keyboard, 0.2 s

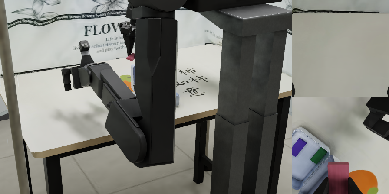R -40 424 1280, -20 98 -6, -91 -16 38, 19. L -211 502 1283, -46 36 81, 87 2 49, 99. Camera 601, 0 41 91, 100 0 0

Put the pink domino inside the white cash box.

R> d1 s1 x2
